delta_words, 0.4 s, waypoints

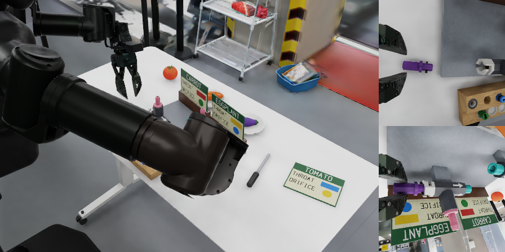R 99 814 889, 25 42 87, 41 -86 30, 21. L -219 837 1192, 14 93 -34, -80 -10 -59, 35. Camera 890, 0 64 77, 100 -1 0

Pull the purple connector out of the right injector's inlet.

R right 19 down 4 near 29 tipnear 5 tipleft 6 close 21 L right 0 open 1
